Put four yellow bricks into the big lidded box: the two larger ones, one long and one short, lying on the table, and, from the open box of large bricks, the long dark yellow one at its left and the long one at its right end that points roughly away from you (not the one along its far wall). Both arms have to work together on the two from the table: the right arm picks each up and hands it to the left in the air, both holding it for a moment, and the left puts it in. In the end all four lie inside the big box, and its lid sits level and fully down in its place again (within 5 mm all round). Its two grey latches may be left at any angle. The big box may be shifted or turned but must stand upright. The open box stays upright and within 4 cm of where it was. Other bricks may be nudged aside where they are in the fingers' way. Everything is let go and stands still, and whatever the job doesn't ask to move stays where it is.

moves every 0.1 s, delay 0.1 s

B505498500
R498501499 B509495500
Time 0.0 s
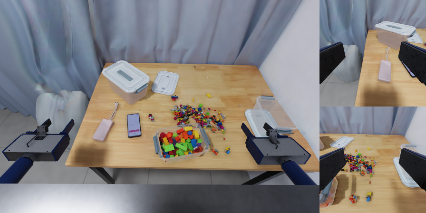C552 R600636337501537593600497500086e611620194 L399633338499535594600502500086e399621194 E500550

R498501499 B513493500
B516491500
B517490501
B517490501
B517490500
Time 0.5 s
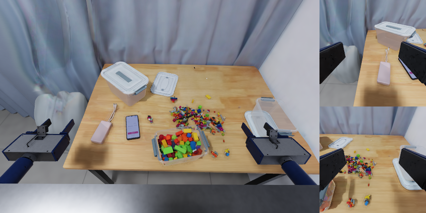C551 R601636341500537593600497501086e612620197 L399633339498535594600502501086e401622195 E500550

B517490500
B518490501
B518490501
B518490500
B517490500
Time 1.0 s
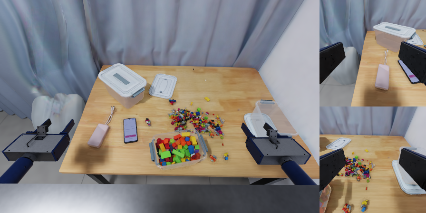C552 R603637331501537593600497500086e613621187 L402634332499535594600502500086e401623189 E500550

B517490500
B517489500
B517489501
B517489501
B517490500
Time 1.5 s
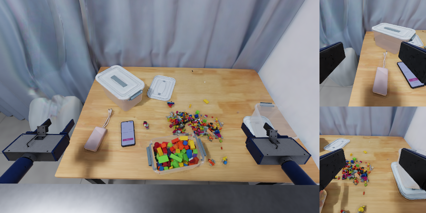C552 R601638336500537593600497501086e613622193 L400635335498535594600502501086e401624192 E500550

B517490501
B518490501
B518490501
B518490501
B517490500
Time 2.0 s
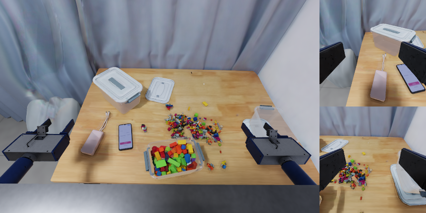C551 R601637334501537593600497499086e610620191 L400633337500535594600502499086e398622193 E500550

B517490500
B517490501
B517490501
B517490501
B517490501
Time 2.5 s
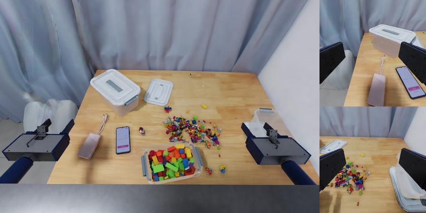C551 R601635338501537593600497500086e611618195 L400632339499535594600502500086e400620195 E500550

B517490501
B518490501
B518489500
B518489500
B517489501
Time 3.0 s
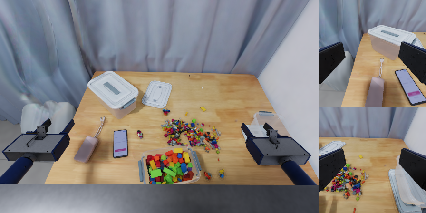C551 R598641340501537593600497500086e608625197 L397638342500535594600502500086e396627198 E500550

B517490501
B517490501
B517490501
B517490500
B517490500
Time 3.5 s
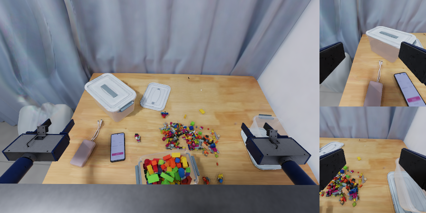C552 R601636336501537593600497500086e611619192 L400632338500535594600502499086e399621194 E500550

B517490501
B518490501
B518490501
B518490501
B517490501
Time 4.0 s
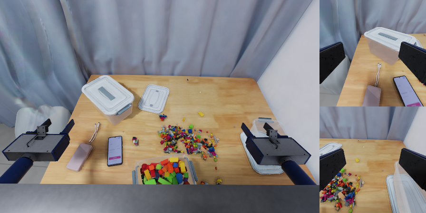C551 R603640335502537593600497499086e613623192 L402636338500535594600502499086e401625194 E500550

B517490501
B517490500
B517490500
B517489501
B517489501
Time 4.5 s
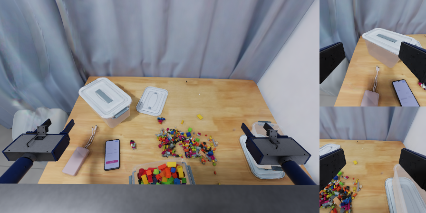C552 R600639335501537593600497500086e610622191 L399635336499535594600502500086e398624192 E500550

B517489501
B518490501
B518490501
B518490501
B517490500
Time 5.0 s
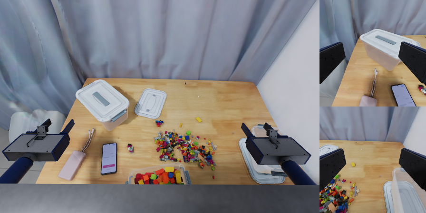C551 R601636337501537593600497500086e611620193 L400633338499535594600502500086e399622194 E500550

B517490500
B517490501
B517490501
B517490501
B517490500
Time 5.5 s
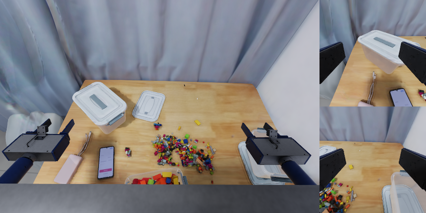C552 R601639338501537593600497500086e611622194 L400636339500535594600502500086e399624196 E500550

B517490500
B517490501
B518490501
B518490501
B518489501
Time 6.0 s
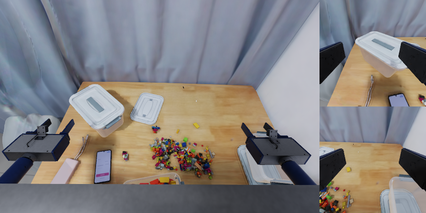C552 R601637334501537593600497500086e611621191 L400634336500535594600502499086e399623192 E500550

B517489501
B517489501
B517490501
B517490501
B517490500
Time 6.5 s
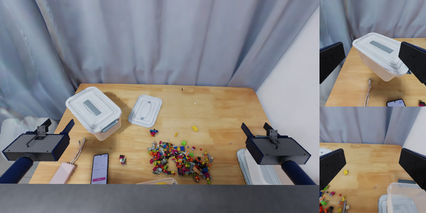C551 R600636337501537593600497500086e611620194 L399633338499535594600502500086e399622195 E500550

B517490500
B517490501
B517490501
B518490500
B518490501
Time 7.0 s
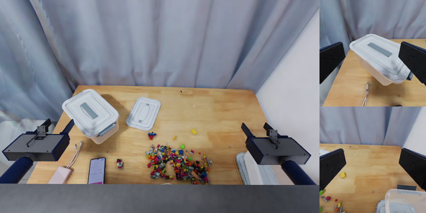C551 R603641339501537593600497500086e612625195 L402638341500535594600502499086e400626197 E500550

B518490501
B517490501
B517490501
B517490501
B517489501
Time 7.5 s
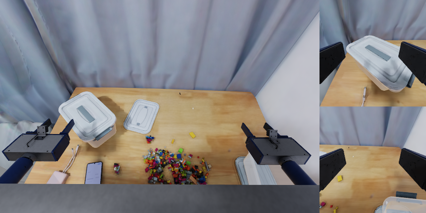C552 R601636336501537593600497500086e612620192 L400633336499535594600502500086e400622193 E500550

B517489500
B517489500
B517490501
B518490501
B518490501
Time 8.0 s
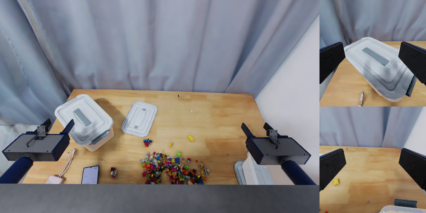C552 R601637336501537593600497500086e611621192 L400634336499535594600502500086e400623193 E500550

B518490501
B517490501
B517490501
B513492500
B508495500
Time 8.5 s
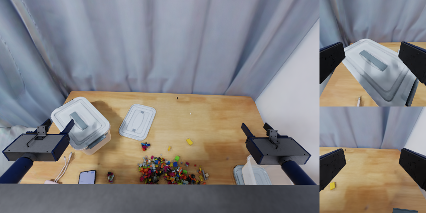C551 R602634339500537593600497501086e613618195 L401631338498535594600502501086e401620194 E500550

B505497500
hold
hold
hold
hold
R488513500493501509460 L499501498504509511460
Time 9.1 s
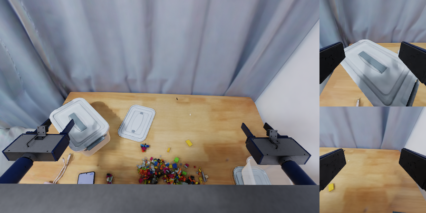C551 R603637335501537593600497500086e613622194 L402634337499535594600502500086e399622193 E500550

R475526501485502518460 L498502496507518522460
R460530504477494516471 L496504492509522526460
R449531506472485511485 L496504491510523527471
R447525508470480503494 L493504489511523527486
R448520510470478496500 L491503488513523527495
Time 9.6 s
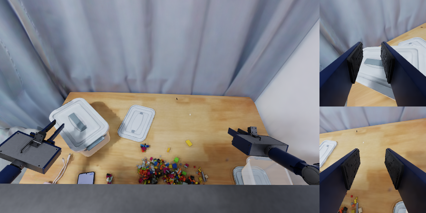C551 R580654336477572566597522511038e611630224 L399635333523522595582548469025e378611188 E500550

R450514511471477490500 L488502486514522527500
R451511511472477487500 L486500484516521526500
R451507512474478483500 L482495483518520525500
R451505512475479479500 L479491482520520524500
R456509512478482478500 L477495481522519523500
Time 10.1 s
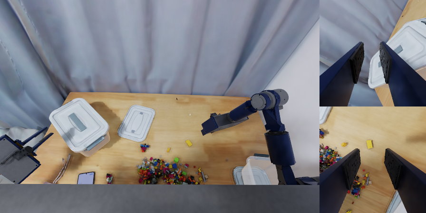C551 R554662341485598510591510541038e600622275 L391634324551511586534589468023e368606192 E500550

R460515511482484477500 L476500481524517522500
R478535504490491487500 L481512487523515519500
R494551498498497497500 L486521493521513516500
R503554494 L504517510512507508500
R502546495 L520510524503502502500
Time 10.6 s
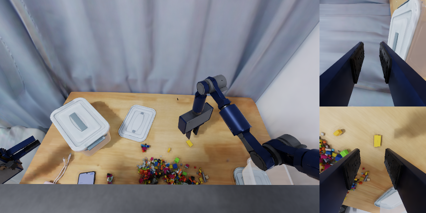C551 R545682342504600492585501553038e583610291 L383641320568501573499600499023e363612205 E500550

R501524498 L514504516
R500506499 L504500504
hold
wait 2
R505514503 L500512500
R509529506500501499500 L501523500
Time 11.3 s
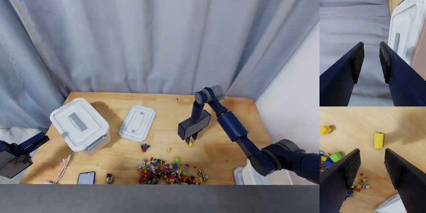C551 R545688342504600492585500553038e582612289 L387643324569501573499600500023e364615210 E500550

R509532504 L503532501
R506530502499501500500 L503539501
R503524500 L505537502
R502518499 L506533504
R500511499 L511520510
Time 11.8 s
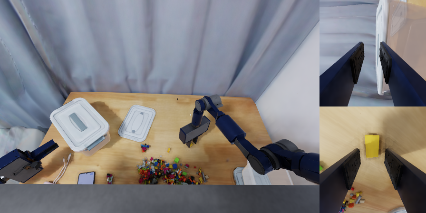C551 R548704343505600491586500552038e581612289 L388663324568501573499600500023e367620218 E500550

R500507499 L514507516
R500503500 L509502510
L503500503
hold
hold
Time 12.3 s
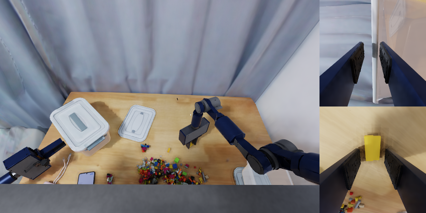C551 R549705343505599491586500552038e581612289 L392664328569501573499600500023e369622223 E500550

hold
R500500500500500500476 L503501503501500499500
R500500500500500500476 L507502507
R500500500500500500490 L508501508
R500500500500500500493 L506500507
R500500500500500500493 L503499504
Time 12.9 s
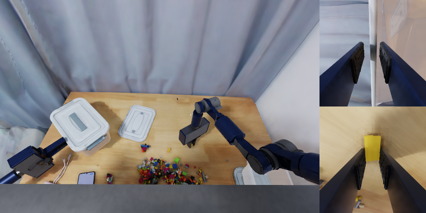C551 R549705343505599491586500552020e581612289 L395665330569500573500600501023e370623224 E500550

R500500500500500500494 L501499502
R500500500500500500504
R500500500500500500490
hold
R500500500500500500504 L500500500500500500477
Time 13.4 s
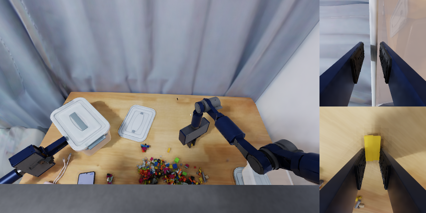C551 R549705343505599491586500552020e581612289 L395665331569500573500600501023e370623224 E500550

L500500500500500500477
R500500500500500500490 L500500500500500500490
L500501500500500500490
R500501500500500500504 L500501500500500500490
hold
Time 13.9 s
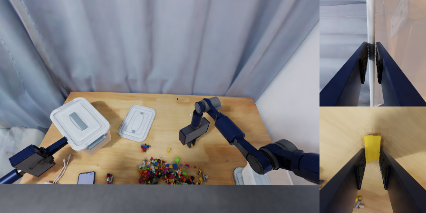C551 R549705343505600491586500552020e581612289 L395665331569500573500600500011e370623225 E500550

R500500500500500500490
hold
R500500500500500500504
R499481501 L500490500
R498462503500500500490 L500480500
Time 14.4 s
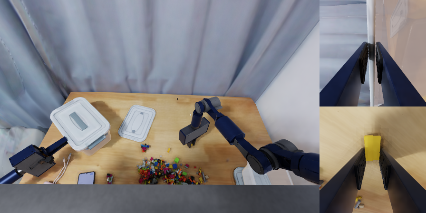C551 R549702343505599491585500552020e581611290 L395664331568500573500600500011e372623221 E500550

R497446505 L506481493500496500490
R497438505500500500504 L512486487500492500490
R491436504502498502500 L519495479500488499490
R485437503502495504490 L523500475501486499490
R468448499504488509504 L525503473501485499490
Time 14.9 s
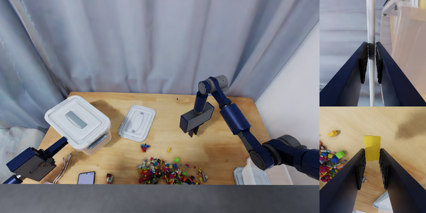C551 R546674345503600493584501554020e582610292 L401657326558499581499600502011e381622206 E500550

R453457495507482514500 L524503474501484499490
R443470491508478517490 L524503474501484499490
R438479489509476518490 L524502474501484498490
R436483488509475519504 L524502475500484498490
R436483488509475520500 L525502475500484498490
